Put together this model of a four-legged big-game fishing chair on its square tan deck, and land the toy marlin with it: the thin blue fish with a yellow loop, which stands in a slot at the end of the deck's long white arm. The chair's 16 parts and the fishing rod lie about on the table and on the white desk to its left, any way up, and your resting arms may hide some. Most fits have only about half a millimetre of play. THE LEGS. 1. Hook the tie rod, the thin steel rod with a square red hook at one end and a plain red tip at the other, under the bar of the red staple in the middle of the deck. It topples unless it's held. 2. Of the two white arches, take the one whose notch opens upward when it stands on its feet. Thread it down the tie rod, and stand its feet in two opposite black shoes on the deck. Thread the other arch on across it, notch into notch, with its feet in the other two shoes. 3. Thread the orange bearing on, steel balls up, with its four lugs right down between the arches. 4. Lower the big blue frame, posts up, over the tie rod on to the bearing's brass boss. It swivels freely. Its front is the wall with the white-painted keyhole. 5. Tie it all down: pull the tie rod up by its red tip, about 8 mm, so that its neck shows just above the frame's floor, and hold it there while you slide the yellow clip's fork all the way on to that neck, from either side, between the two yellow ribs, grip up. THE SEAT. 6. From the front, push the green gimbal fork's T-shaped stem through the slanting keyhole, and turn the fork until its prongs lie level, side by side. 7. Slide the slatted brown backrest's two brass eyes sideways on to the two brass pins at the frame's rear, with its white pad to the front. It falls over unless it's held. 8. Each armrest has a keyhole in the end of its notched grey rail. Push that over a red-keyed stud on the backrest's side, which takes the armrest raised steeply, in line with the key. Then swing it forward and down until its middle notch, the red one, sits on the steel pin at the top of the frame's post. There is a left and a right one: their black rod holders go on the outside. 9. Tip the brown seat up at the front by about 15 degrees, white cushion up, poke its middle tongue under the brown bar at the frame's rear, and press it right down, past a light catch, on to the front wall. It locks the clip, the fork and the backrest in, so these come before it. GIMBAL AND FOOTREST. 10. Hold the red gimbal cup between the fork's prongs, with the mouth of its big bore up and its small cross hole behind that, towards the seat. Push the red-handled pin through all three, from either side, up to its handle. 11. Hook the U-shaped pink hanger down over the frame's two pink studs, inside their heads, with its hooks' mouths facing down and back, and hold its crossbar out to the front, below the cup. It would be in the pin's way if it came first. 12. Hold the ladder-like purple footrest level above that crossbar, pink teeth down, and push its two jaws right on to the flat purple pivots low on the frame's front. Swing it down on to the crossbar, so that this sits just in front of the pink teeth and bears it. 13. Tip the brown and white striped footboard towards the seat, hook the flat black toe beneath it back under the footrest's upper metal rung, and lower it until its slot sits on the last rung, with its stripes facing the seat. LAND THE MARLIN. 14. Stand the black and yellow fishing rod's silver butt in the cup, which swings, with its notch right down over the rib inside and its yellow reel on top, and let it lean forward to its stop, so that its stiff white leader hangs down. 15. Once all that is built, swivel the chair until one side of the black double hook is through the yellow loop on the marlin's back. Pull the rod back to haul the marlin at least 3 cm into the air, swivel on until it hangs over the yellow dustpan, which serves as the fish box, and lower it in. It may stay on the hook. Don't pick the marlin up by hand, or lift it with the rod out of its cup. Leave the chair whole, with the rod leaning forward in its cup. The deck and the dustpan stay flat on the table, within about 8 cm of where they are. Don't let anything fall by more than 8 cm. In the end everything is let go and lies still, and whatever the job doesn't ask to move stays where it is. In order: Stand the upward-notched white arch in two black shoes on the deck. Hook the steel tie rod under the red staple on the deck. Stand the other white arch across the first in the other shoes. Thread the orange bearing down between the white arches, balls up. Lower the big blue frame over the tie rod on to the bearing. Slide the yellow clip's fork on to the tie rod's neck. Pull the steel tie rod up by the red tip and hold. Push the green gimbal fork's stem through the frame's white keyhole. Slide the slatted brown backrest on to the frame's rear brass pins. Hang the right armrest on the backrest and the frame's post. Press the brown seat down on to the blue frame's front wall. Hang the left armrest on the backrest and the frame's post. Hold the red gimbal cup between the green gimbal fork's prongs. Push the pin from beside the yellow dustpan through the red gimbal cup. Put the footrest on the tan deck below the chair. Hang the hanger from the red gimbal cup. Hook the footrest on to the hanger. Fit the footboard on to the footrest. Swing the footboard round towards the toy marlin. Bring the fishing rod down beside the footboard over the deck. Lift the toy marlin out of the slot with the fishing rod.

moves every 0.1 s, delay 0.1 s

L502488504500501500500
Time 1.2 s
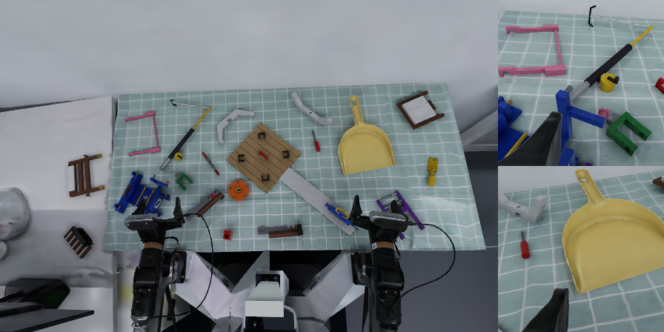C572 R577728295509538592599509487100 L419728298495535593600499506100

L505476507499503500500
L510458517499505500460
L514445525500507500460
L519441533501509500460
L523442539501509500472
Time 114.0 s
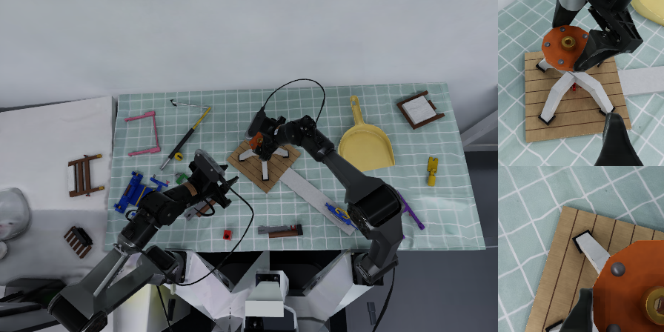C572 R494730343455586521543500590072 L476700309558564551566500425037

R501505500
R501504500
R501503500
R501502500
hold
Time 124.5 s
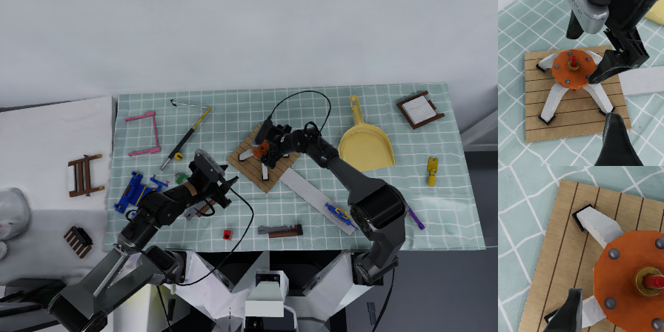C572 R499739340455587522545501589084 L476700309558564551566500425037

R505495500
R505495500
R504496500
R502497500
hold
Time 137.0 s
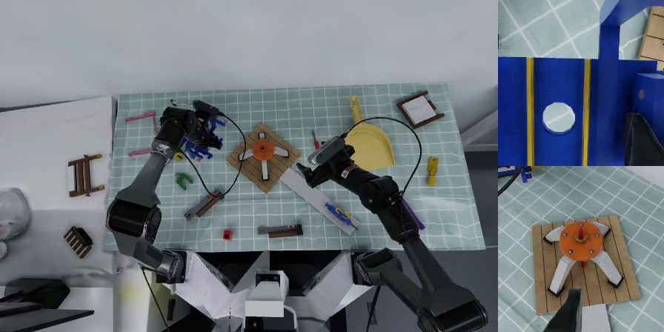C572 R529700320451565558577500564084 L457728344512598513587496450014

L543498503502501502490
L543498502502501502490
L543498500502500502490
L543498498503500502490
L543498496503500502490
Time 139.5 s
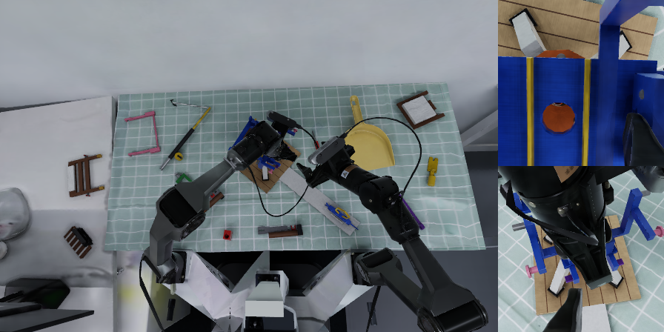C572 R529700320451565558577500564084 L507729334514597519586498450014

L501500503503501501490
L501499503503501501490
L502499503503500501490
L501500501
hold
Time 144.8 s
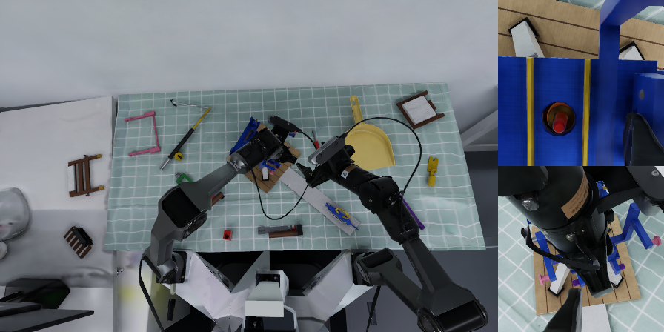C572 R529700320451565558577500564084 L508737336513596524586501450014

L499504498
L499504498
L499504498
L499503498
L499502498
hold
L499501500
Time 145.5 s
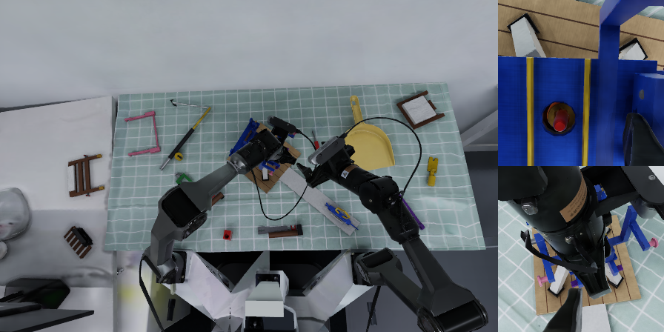C572 R529700320451565558577500564084 L508738336513596524586501450014

hold
L500500500
L500501501
L500501500
L501501500
L501502500
L500503500
L500504500
L500505500
L500505499
L500504499
L499503500
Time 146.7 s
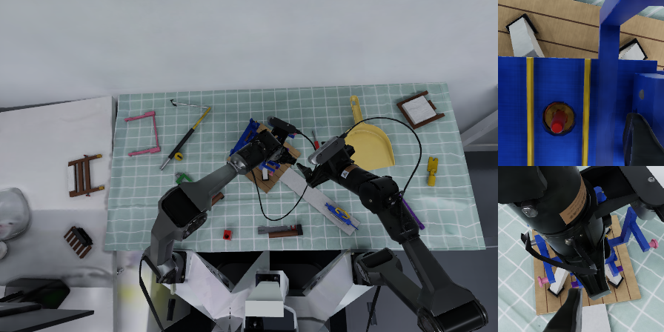C572 R529700320451565558577500564084 L508739336513596524586501449014

L499503500
L499502500
hold
hold
hold
L500501500
L500502500
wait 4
L500501500500500500514
L500501500500500500514
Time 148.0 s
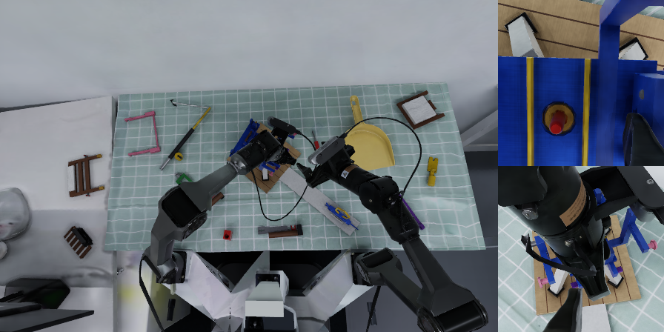C572 R529700320451565558577500564084 L508739336513596524586501449015

L500501500500500500511
L500501498
L500502497
L500502497
L499495497
L498489496
L496478493
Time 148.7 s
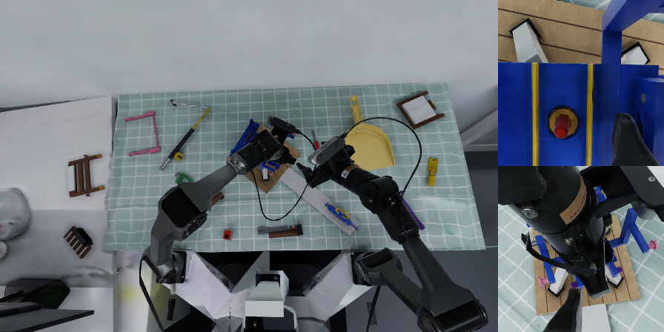C572 R529700320451565558577500564084 L507738337513596525586502449026

L495470490
L496476492
L499487493
L500496495
L501500495
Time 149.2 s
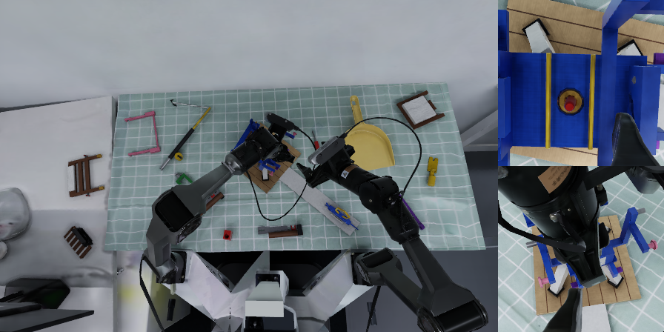C572 R529700320451565558577500564084 L506730335513596526586502450026

L501500495
L501500495
L502499496
L502499497
L502500498
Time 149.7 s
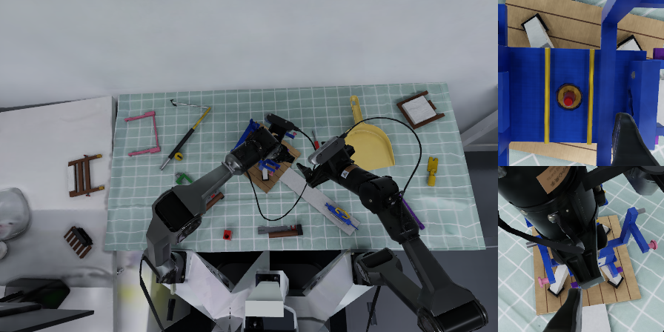C572 R529700320451565558577500564084 L506730335513596525586501450026

hold
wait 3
L497490496502499499500
L495479492503500499500
L491468486507500497500
L486464483509500496500
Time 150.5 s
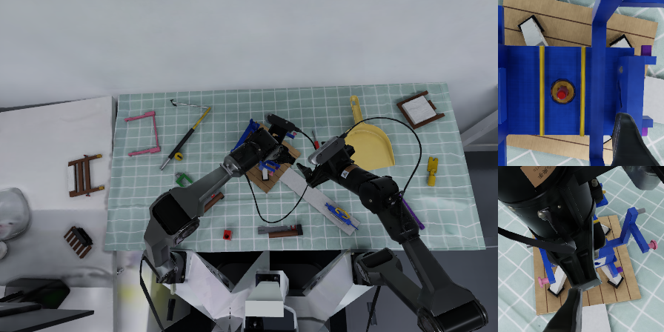C572 R529700320451565558577500564084 L506724332516595527586500448026

L484464483510500496500
L483466484512501495500
L482467483513502494500
L481468482513502493500
L487478488510501494500
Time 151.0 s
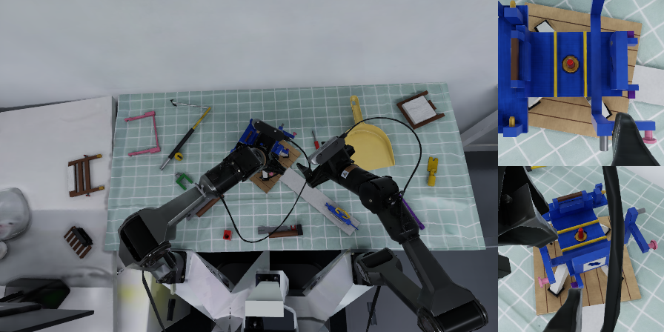C572 R529700320451565558577500564084 L499711324522590538585502447026

L485480487510502493500
L481480484512503493500
L478477480513503491500
L476477478515504490500
L475480476515505489500
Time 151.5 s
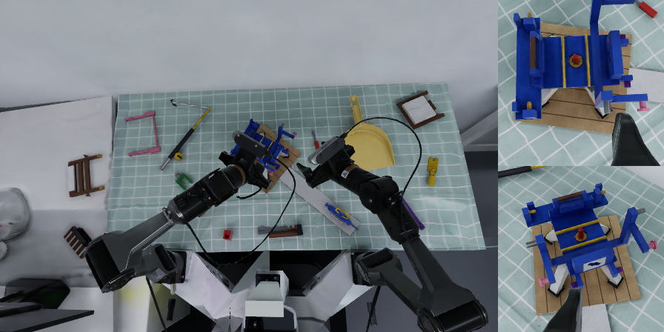C572 R529700320451565558577500564084 L490700315534579551582501443026

L479485479513505490500
L482489481511505491500
L483492482511505491500
R509504509498503498500 L489496488508503493500
R518508518496507495500 L495498495505502496500
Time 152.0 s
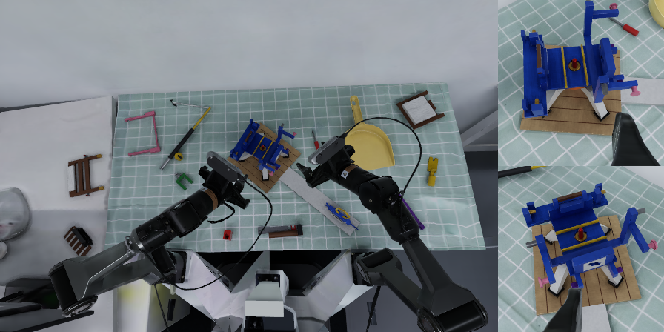C572 R529700321451565559577500564084 L482695306547566559578500438026

R526513525493509494460 L500500500502501498500
R531514528492510493460
R532514527492510493464
R534514524492509493483
R536515523491510493494
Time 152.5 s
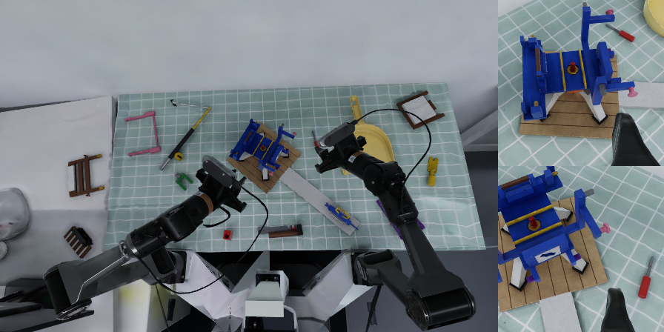C572 R541705331465574558585499553035 L482695306548564559578500437026

R537515521491510494500
R537515519491510495500
R539516517491510495500
R539516516491509495500
R540516514491509495500
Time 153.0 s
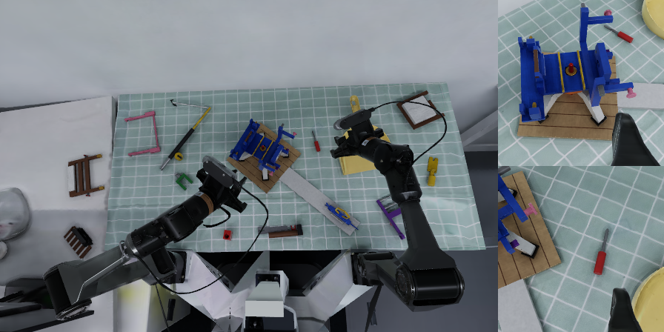C572 R557712338478582553592499540035 L482695306549564559577500437026

R541516512491510496500
R541515511491510496500
R542516508491510496500
R542516506491510497500
R542516505491509497500
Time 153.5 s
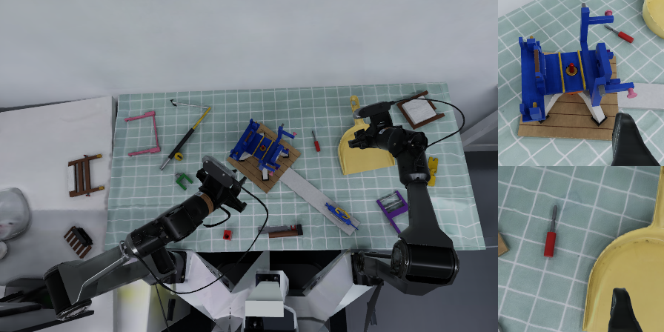C572 R572717342488588546596499528035 L482695306549564559578500437026

R542516503491509498500
R543516501490509498500
R542516499490509498500
R542516497490509498500
R542517495491509498500
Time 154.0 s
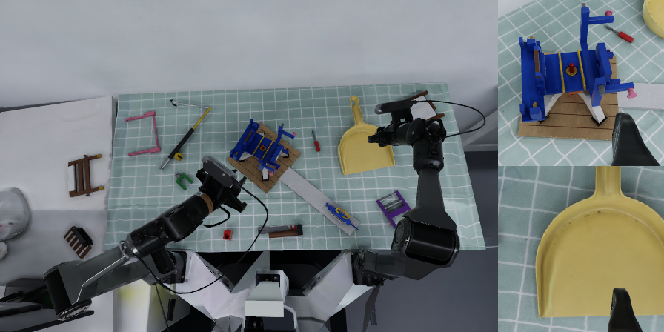C572 R590724342496594535599500514035 L482695306549564559578500437026

R542517494491510498500
R541517492491510499500
R542517490490510499500
R540517489490509500500
R540517486491509500500
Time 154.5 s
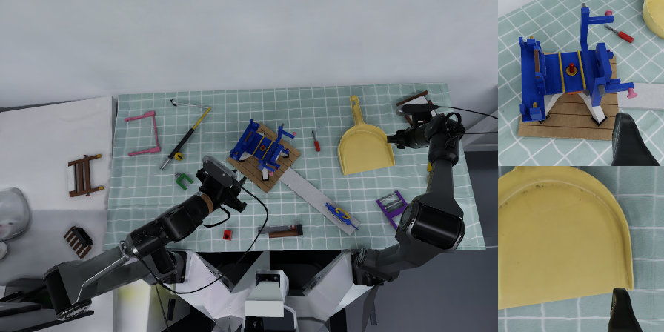C572 R605731340500597526600499502035 L482695306549564559578500437026

R539518485491510500500
R539518484491509500500
R538519482491509500500
R537519480491509501500
R536519480491509501500
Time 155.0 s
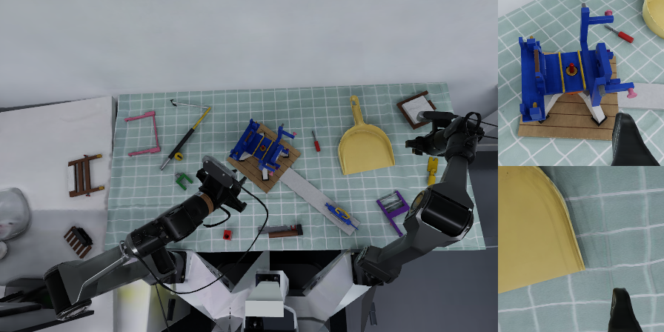C572 R622739333502599514599500487035 L482695306549564559578500437026

R533519479491509501500
R529519480492508501500
R524517482493507501500
R520514485494506501500
R514509489495504501500
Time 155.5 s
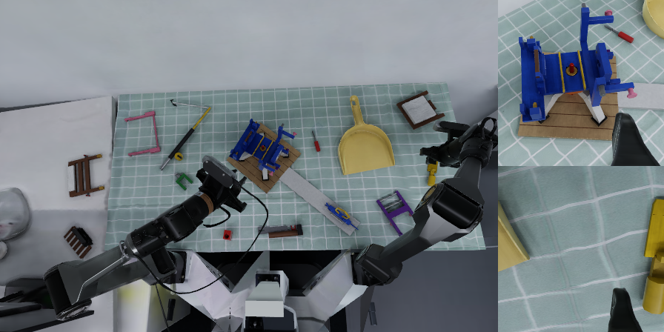C572 R633746326501600505597500477035 L482695306549564559578500437026

R511509491496503501500
R508509492497502501500
R507509493497502500500
R507509493497502500500
R506509493497502500500
